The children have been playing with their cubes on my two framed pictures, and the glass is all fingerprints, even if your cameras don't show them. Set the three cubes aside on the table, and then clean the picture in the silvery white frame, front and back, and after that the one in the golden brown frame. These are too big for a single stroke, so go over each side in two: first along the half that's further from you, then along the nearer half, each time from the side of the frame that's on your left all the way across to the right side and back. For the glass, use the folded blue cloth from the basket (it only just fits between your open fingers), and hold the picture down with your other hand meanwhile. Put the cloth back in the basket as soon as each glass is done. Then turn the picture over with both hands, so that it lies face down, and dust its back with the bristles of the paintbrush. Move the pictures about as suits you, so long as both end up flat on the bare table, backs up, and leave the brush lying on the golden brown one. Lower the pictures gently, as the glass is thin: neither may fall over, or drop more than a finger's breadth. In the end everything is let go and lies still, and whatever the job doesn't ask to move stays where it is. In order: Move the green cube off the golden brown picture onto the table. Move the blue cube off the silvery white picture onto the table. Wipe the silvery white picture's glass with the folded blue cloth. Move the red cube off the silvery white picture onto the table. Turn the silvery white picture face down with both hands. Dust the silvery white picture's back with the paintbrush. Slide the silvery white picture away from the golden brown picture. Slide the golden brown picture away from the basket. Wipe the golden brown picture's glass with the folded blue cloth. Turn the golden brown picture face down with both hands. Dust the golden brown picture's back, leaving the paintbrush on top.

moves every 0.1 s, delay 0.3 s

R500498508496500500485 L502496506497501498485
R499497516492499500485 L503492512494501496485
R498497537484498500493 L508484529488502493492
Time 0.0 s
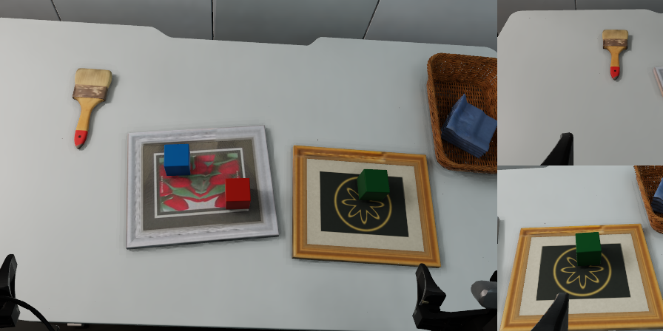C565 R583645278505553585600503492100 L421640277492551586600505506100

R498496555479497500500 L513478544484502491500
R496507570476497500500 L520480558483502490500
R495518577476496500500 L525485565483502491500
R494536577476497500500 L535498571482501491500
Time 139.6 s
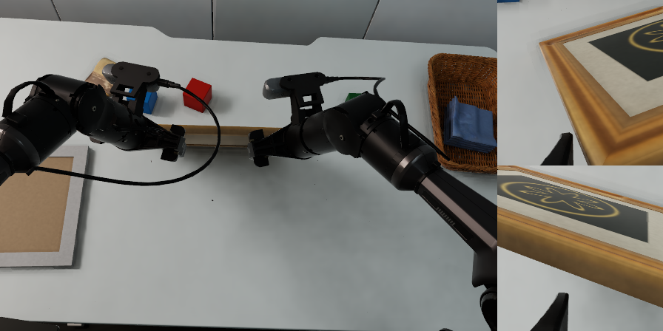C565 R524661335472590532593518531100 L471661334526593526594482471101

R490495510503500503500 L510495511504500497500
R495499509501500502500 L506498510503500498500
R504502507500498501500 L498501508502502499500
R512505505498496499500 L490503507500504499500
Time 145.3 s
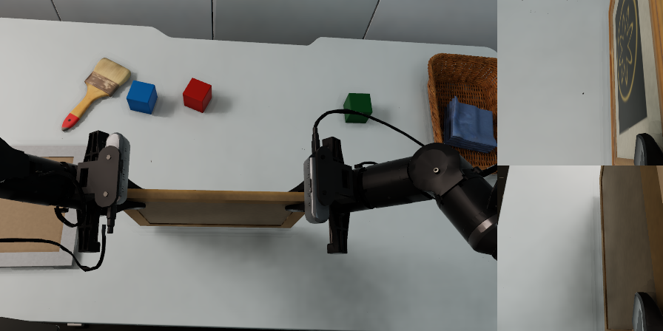C565 R526655301433573510500487599014 L470655300563577513502515401014

R500508491503509509490 L498511491503489493490
R500503502503512508490 L498505503503487493490
R500499508501511506490 L498501508501487495490
R500499510499511504490 L498500509498488496490
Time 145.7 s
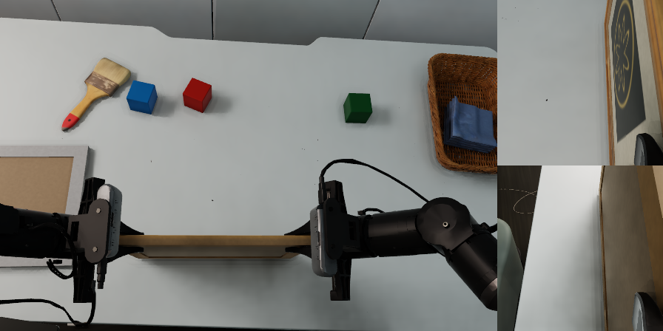C565 R526660290428569510499485599014 L470660289567573513502515401014

R500499510498510503490 L499500509497489497490
R500498510497510503490 L499500509496489497490
R501498509497510503490 L499500509496489497490
R500498509497510503490 L499500507496490497490
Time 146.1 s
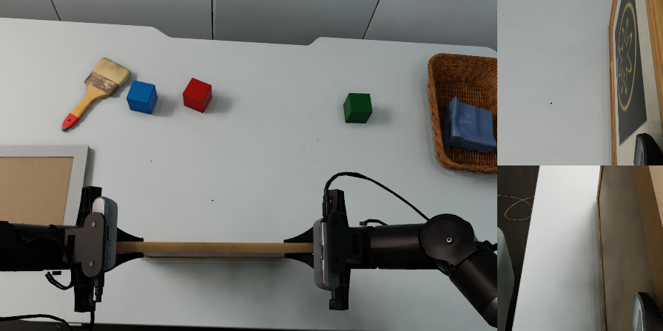C565 R526660289426566513501481598014 L470661288569571517504520402015

R500499508497509503490 L499500506496491497490
R500499506497508503490 L499499505496492497490
R501499504497505502490 L499500504496493498490
R501499502498503501490 L499500503497495498490
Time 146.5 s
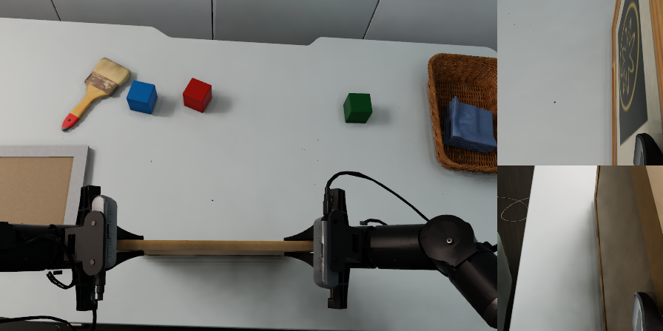C565 R526660290426566516504481598015 L470661289569570519507520402015

R500499502498503501490 L499499503498496499490
R500499502498503501490 L499500502498497499490
R501499502498503501490 L499500502498497499490
R501499501498503501490 L499500502499497499490
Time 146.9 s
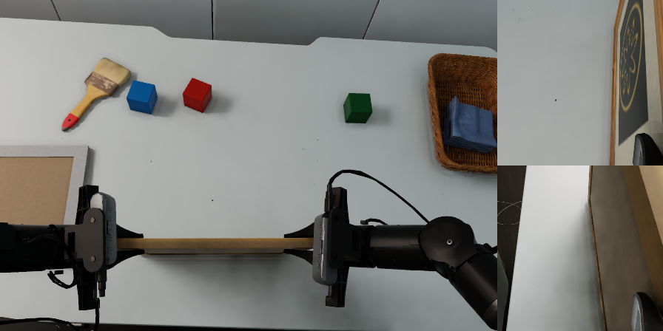C565 R526660290426565518507481598015 L470661289569570520510518402016

R500499501498502501490 L499500502499497499490
L499500502
L499500502
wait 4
R500501501499503501525 L499501502499497499523
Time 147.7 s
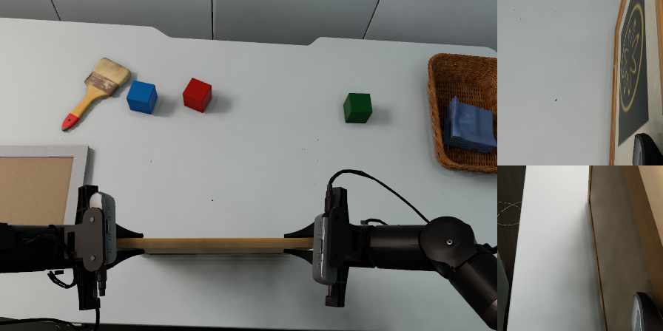C565 R526660291426565518507482598015 L470661289569569521512518402016

R500501502499505502525 L499501502499496498523
R499504501502505503518 L501503501501496497517
R498511491509495499500 L508506487507508499500
R496515491509493498500 L512509484506510499500
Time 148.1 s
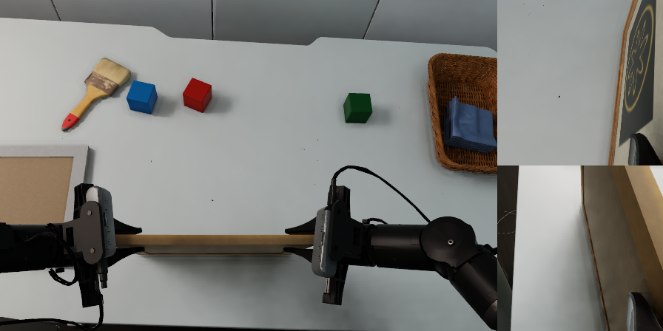C565 R526659293425563523521490597029 L468661293568568527527511404028

R495515495508494498500 L514509488506509498500
R493514498508493497500 L515507492506510499500
R492514499508491495500 L517506493506513500500
R491513495509486493500 L518504491507518502500
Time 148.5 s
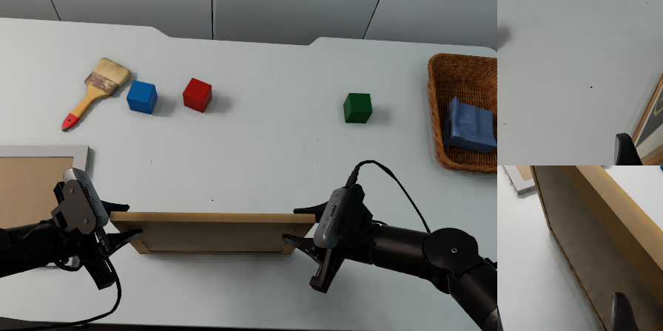C565 R528660299426556538549506587039 L465663300565562544557498418038

R489510491511482491500 L520502488508522504500
R488509486513479490500 L522501483511526506500
R488507483515477489500 L522499480512528508500
R488506482516476488500 L522498479514529508500
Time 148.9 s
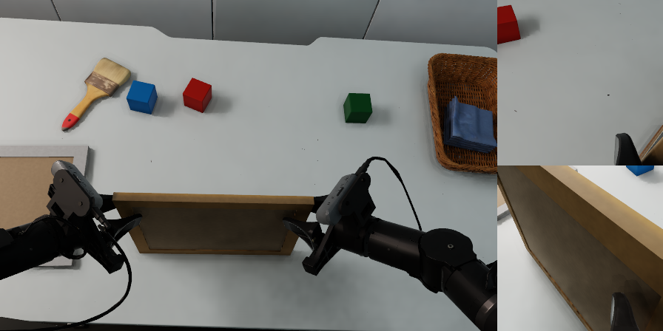C565 R529662305429555544561516578039 L464664304563560550568488428038

R488506481516475488500 L522498478513529509500
R488506480516475488500 L522498477514529509500
R488506480516475488500 L522498477513529508500
R489505481516476489500 L520497479513528508500
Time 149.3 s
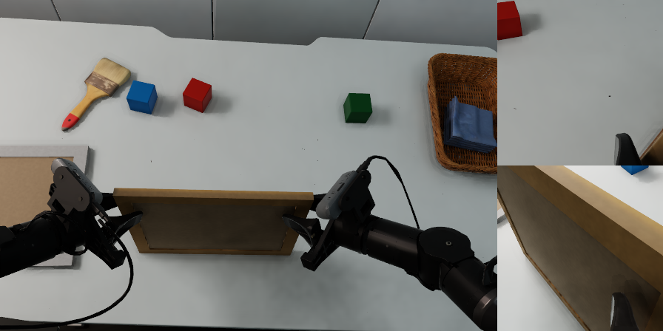C565 R529662306429555545562517576039 L464665305563560550569487429038

R491504485514479490500 L517497482512524507500
R495502490513484492500 L513496487511519505500
R498501496511489494500 L509496492510514504500
R500500500510493495500 L506496495508510503500
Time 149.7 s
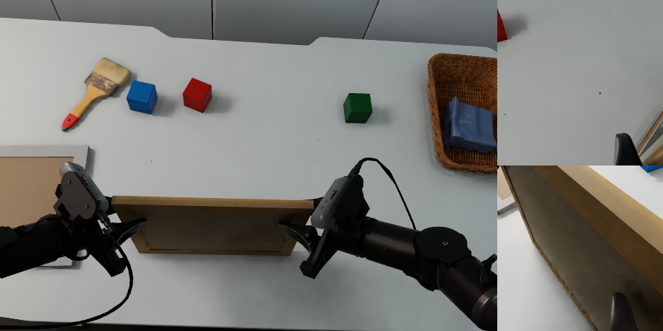C565 R527663303427556539554512583039 L466665302566560545562491422038

R501500501508495496500 L503497498507507503500
R501500502507496497500 L501499499505505502500
R501500502505498497500 L500500500504503502500
R501500502503499498500
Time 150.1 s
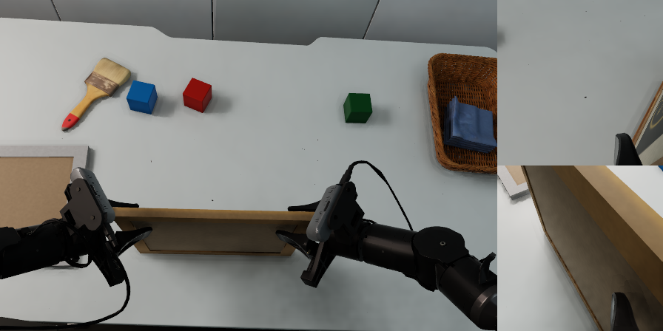C565 R526664300426556536547506588039 L469664300570560540552497415038

R501500502 L498500502
R501500502 L498500502
R501500502 L499500501
L499500501
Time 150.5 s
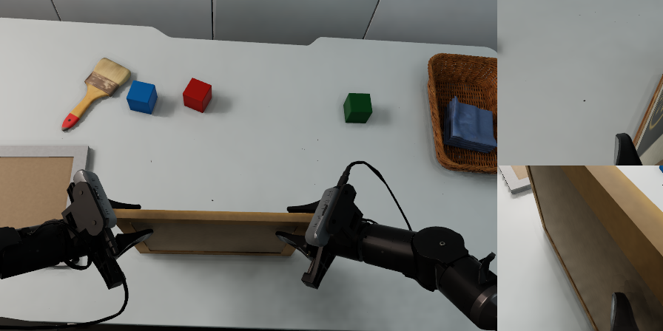C565 R526664300426556536544502590039 L470664299570559540549500413038

hold
hold
R501499504500501501494 L499500504499498499495
R500499507498502501494 L499500507498497498495
R499499514495504503500 L499500514495496497500
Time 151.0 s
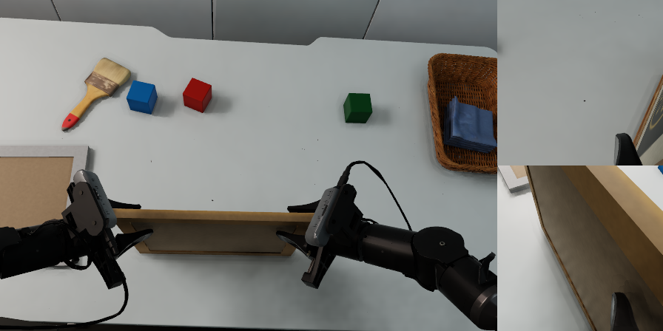C565 R526664300426557536544501590039 L470664299570559540549500413038

R499498520493506505500 L499500519493494495500
R499499527488508506500 L499501527489493493500
R498499533485509507500 L498502533486492492500
R497502537480509507500 L497504538481492491500
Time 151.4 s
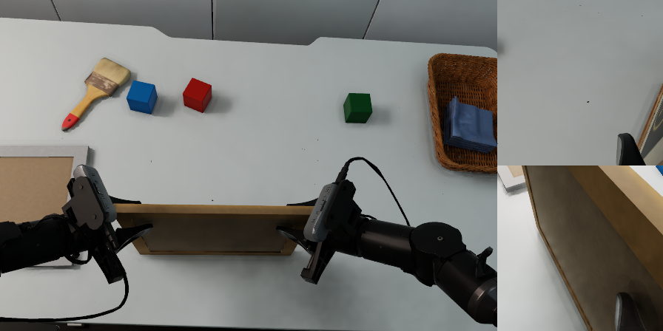C565 R526664303426557536545502589034 L469664302570559539550499413035

R496505539477508507500 L497507539478492491500
R495509537474505506500 L496513536474493493506
R495512535473504505507 L496516533472494494500
R495517533471504503500 L496521530471494496500
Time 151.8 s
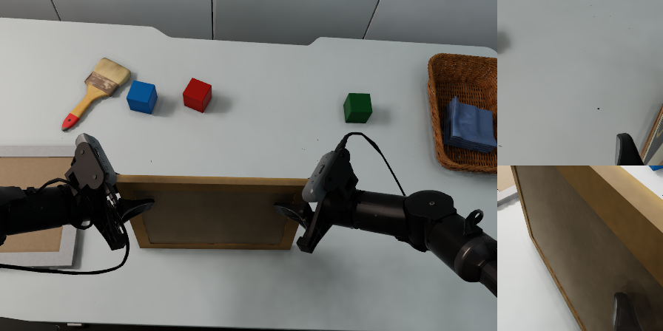C565 R525665315426560531551518584037 L469665314572560533553483417037

R494521530470504502500 L495524528470494497500
R494525527470505502500 L495529525470493497500
R494528524470505501500 L494532523470492498500
R494532520470506501500 L494536520471491499500
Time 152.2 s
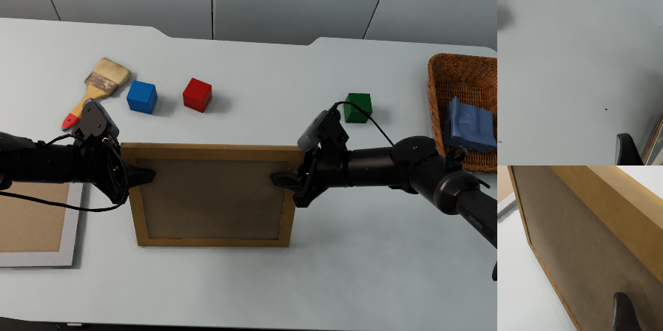C565 R524670328425565516550540577037 L467670327574564519553461425037

R495534518471506501500 L494538518472490499500
R495535515473508500500 L495539516475488500500
R495535515476509500500 L495539516477487500500
R494530512480509499500 L497534513482488501500
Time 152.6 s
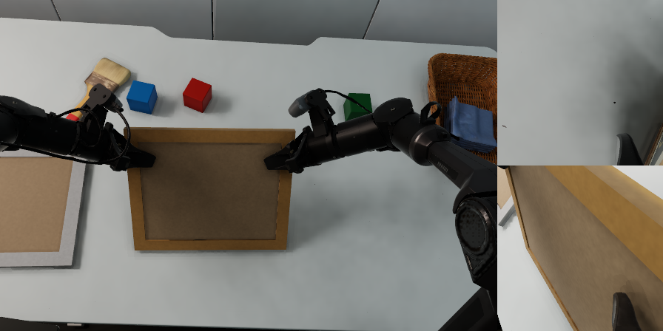C565 R522679336425566499551560561038 L466679335575566504555441441037

R494525510484509498500 L499529512485489501500
R495517508488508498500 L500520509489491502500
R495512506492507498500 L501515508492493502500
R495507505495506498500 L502510506495494503500
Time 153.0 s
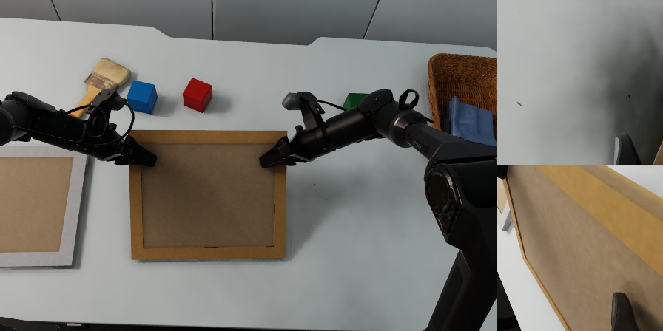C565 R521688339424564489553571545038 L465688337577564497557430457038

R495504505496505499500 L502507506497494503500
R495503505497505499500 L502505506497494503500
R495502505498505499500 L502505505498494503500
R496502505498505499500 L502504506498494503500
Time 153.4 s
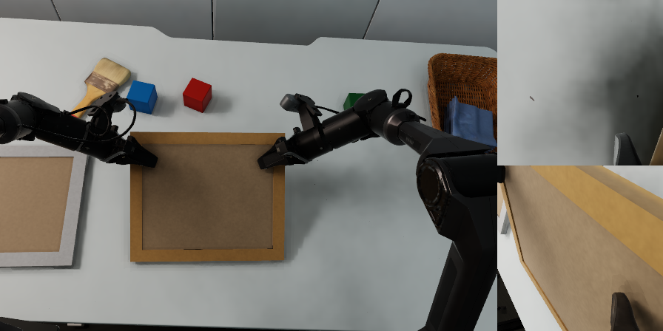C565 R521691340424564486555574539039 L464691338577564494558427463038

R496502505498505499500 L502505506498494503500
R496502504498505499500 L502504505498495502500
R496501504498504499500 L502503505498495502500
R495501504499504499500 L502503504499496502500
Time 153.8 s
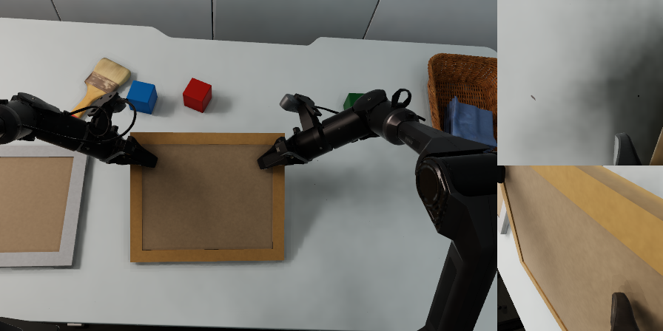C565 R521692340424564485555574538039 L464692338576564494559427464039

R495500504499504499500 L502503504499496502500
R495500504499504499500 L501502504499496501500
R495500504499503499500 L501502503499497501500
R495499504499503499500 L501501503499497501500
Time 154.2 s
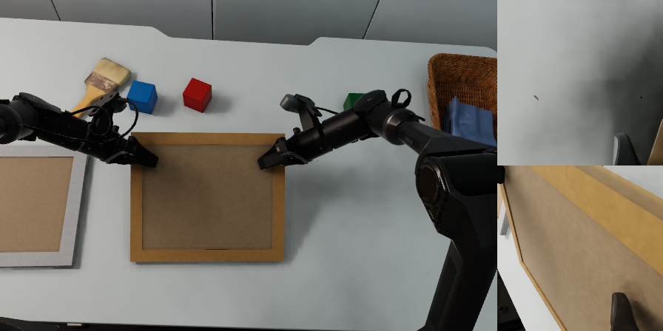C565 R521692340424564485556574537039 L464692338576565495559428465039

R495499503499503499500 L501501503499497501500
R495499503500503499500 L501501502
R495499503500503499500 L501501502
R495499503500503499500 L501501502
R495499503500503499500 L501501502
R495499503500503499500 L501501502
R495499503500503499500 L501501502
R495499503500503499500 L501501502
R494500504499503499525 L501502503498497500524
R494502504498504499525 L502504503498497500524
R494503502496502500514 L502505501497499499515
